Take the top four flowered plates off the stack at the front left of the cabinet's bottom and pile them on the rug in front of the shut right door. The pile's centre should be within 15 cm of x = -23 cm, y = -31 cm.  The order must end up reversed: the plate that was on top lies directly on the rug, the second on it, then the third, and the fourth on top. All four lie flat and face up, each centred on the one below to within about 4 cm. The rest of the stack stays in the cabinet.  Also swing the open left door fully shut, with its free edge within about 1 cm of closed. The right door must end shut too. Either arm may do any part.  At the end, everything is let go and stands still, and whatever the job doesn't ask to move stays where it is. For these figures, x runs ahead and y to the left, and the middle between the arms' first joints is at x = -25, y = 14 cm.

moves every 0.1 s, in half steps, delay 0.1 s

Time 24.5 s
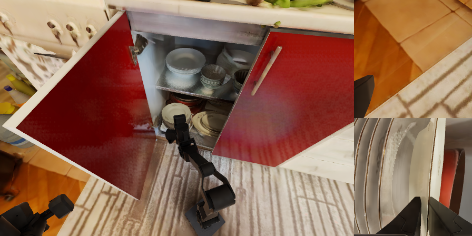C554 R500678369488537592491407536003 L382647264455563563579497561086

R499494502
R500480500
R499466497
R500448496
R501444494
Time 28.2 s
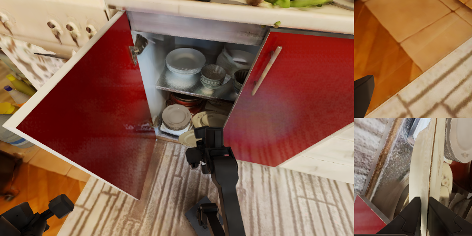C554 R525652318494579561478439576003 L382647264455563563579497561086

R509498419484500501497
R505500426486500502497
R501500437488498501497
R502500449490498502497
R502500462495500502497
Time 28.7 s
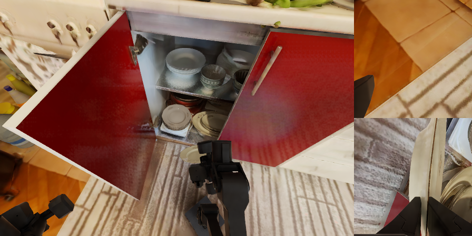C554 R526651300493586551478449583003 L382647264455563563579496561086

R500500478
R500502491
hold
hold
hold
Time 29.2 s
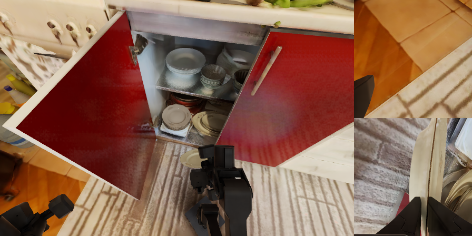C554 R526650296492586550479449584003 L382647264455563563579496561086

hold
R502504501497502501498
R515510506495514502498
R527524512492530503498
R544534516489546503498
R558544515487558507498
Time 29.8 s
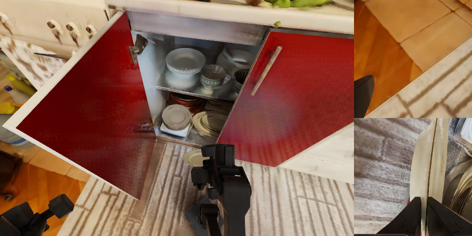C554 R530653298498588547491453588003 L382647264455563563579496561086

R570550512486570509498
R579558505485578508498
R585562497486584506498
R589564486488588505498
R586566473491590504498
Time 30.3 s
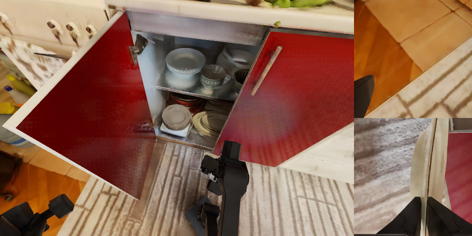C554 R548667300519593531549464579003 L382647264455563563579496561086

R580566463492588503498
R573562455493586501498
R564556450494580499498
R555550447495574497498
R545544449496564498498
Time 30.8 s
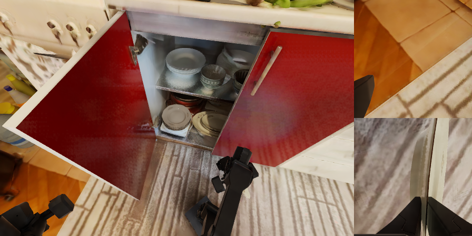C554 R567682290532595505591468527003 L382647264455563563579496561086

R533538454496552498498
R523528465496538498498
R513516480497522496498
R506504492499510497498
hold
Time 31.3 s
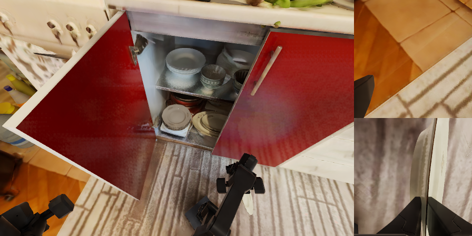C554 R573689282534594491594466495003 L382647264455563563579496561086

hold
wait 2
R509508505500488496498
R516516508500478491498
R512514507499480493498
R511514508499484493498
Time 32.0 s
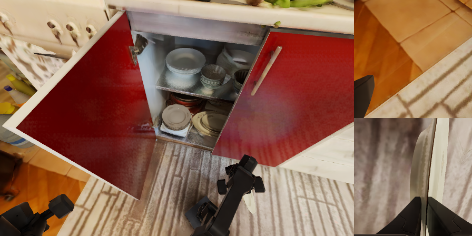C554 R575691283538592494593462503003 L382647264455563563579496561086

R518516509501482489498
R518520509501480489498
R518520509502484488498
R518522509502486488498
R519522510502486488498
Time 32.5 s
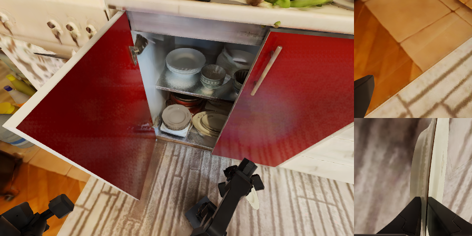C554 R578695284545589500589456515003 L382647264455563563579496561086

R515516506501490489498
R515518506501492489498
R517520507504492488498
R519522508502490488498
R519522508502492488498
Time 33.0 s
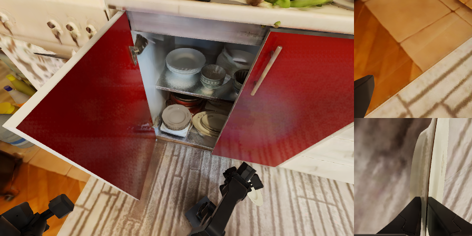C554 R583701287554584507581446522003 L382647264455563563579496561086

R512514507502494492498
R512514507503496490498
R516520504504496488498
R519524508504494488498
R520522506502494488498
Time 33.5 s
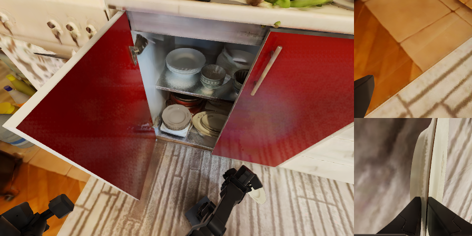C554 R587705288561578512575438524003 L382647264455563563579496561086

R515518506502496488498
R508520502501498494498
R502522501
R496526500501500503514
R490530497499500506507
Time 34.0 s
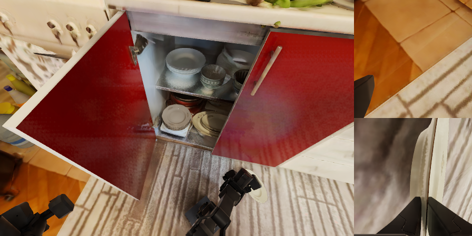C554 R589711289565575514571434525003 L382647264455563563579496561086

R490526497498500508513
R488524496497500510500
R490522497497500510515
R490524497497500510505
R492524498497498510513
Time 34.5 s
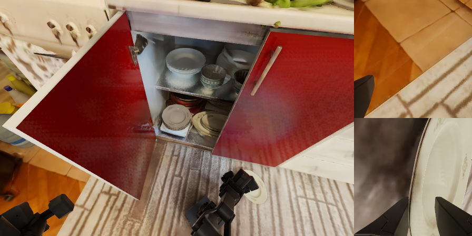C554 R587716288560579513575439526022 L382647264455563563579496561086

R496522498497500510508
R496526498497500510511
R496526498497500510505
R496522500496498507500
R490512497497498505504
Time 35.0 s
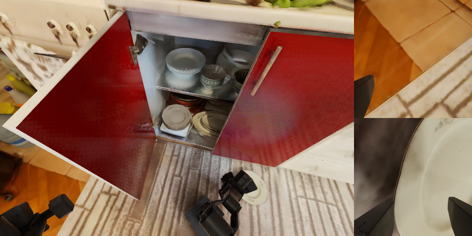C554 R586722288554584511580446527039 L382647264455563563579496561086

R488502498499500506500
R482500495499500506500
R480502494
R485504494498500504500
R485496494
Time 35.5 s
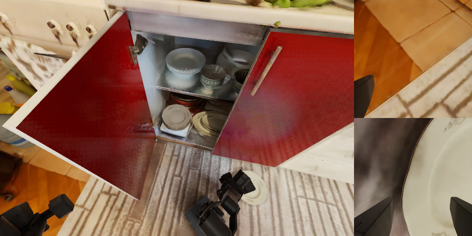C554 R583723287550586510581449528042 L382647264455563563579496561086

R487484495498500504500
R490472497
R496462498500500500500
R500474500
R500492500
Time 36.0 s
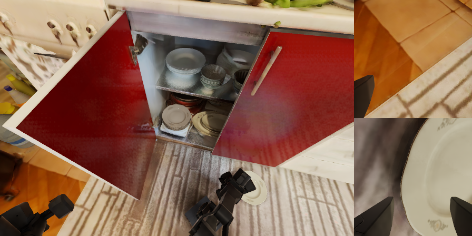C554 R581717286549586509582450528042 L382647264455563563579496561086

hold
hold
R489484517501488498488
R478468534502478496488
R470454550504468493500
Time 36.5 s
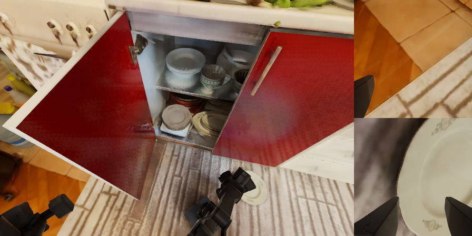C554 R580714288550586512580449531029 L382647264455563563579496561086

R462450555504464493505
R458450555504462493500
R454452553504462493500
R449452550505464494500
R447452549505464494500
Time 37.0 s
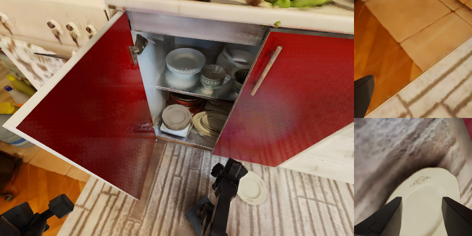C554 R570702301548582530564443552029 L382647264455563563579496561086

R443454545505462494500
R441452544507462495500
R438452540507462495500
R436452536507464495500
R431454532507462495500
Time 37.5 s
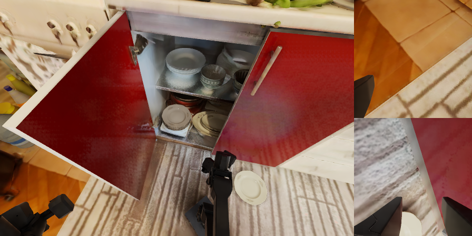C554 R556691312539578549542437566029 L382647264455563563579496561086

R428452530509462496500
R441462521506470497500
R455472513505478498500
R481486506503490499500
R493496501
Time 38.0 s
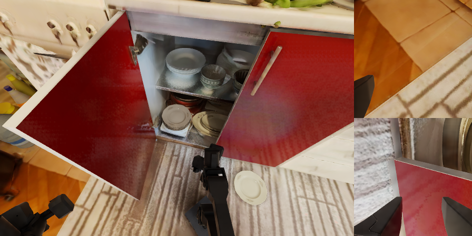C554 R542682317527573562523432570030 L382647264455563563579496561086

hold
hold
hold
hold
R498500504
R493496517503496499500
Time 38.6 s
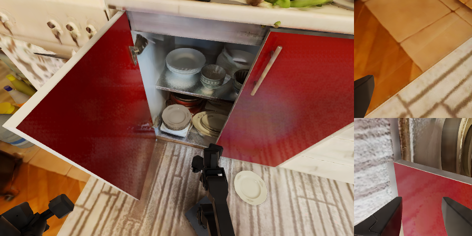C554 R542681317527573562522432570030 L382647264455563563579496561086

R485494533507492499500
R475492548512486499500
R467490559514482498500
R458488568517480498500
R448490574517478498500
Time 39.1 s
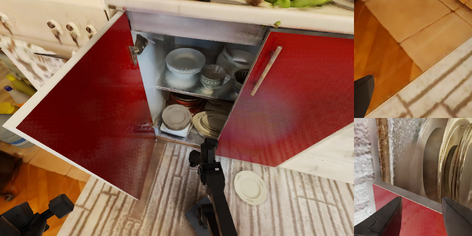C554 R536680328521568571514426566030 L382647264455563563579496561086

R440490575519478499500
R436490575522476498500
R432490570522476498500
R426492563522476498500
R427494557521476500500
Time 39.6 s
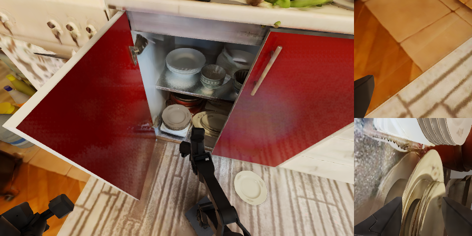C554 R521678345507554584501416554030 L382647264455563563579496561086

R429498549518478500500
R434496540518480500500
R441498530516482499500
R452502522513486500500
R463502514509490500500
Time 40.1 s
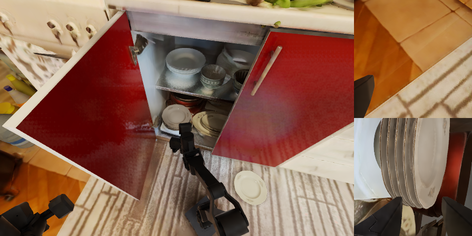C554 R506678356492541591492409540030 L382647264455563563579496561086

R477498509506494501500
R491500504
hold
hold
hold
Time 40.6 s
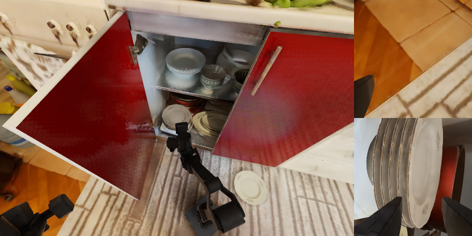C554 R502678357488537592491407536030 L382647264455563563579496561086

hold
R499506506
R497510514
R497510519
R497510519
R498506517
R498502517
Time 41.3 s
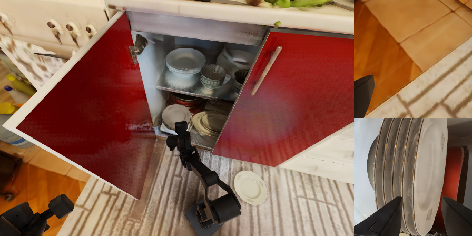C554 R501680361488537592491407536030 L382647264455563563579496561086

R497498519
R497500519
R495498518
R497496519
R496496516
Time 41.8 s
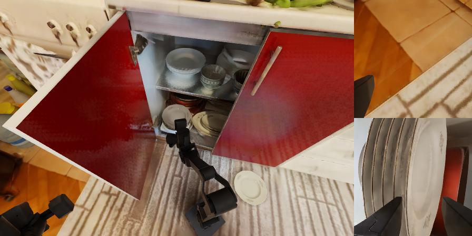C554 R500680365488537592491407536030 L382647264455563563579496561086

R497496514
R497494514
R498494517
R498494517
R498494517
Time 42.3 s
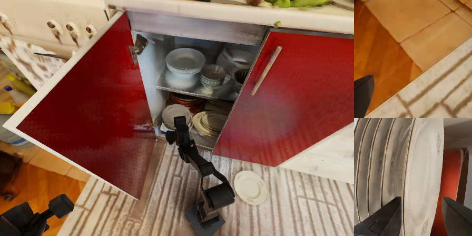C554 R500680369488538592491407537030 L382647264455563563579496561086

R497496510503500499470
R498496504502500501470
R500500500500500500484
hold
R502494501
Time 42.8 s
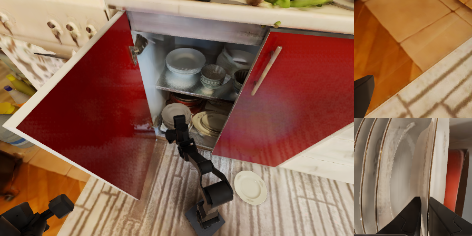C554 R499680370488538592491408537003 L382647264455563563579496561086

R502494501
R500480500
R499466497
R500450496
R500440496
R500450496
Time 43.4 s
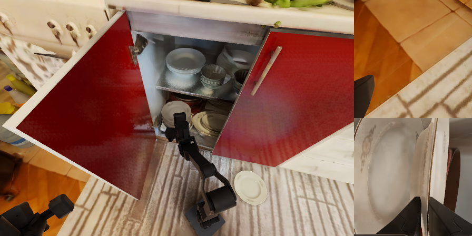C554 R500673370488538592491407537003 L382647264455563563579496561086

R502466496
R501486498
R501496498
hold
hold
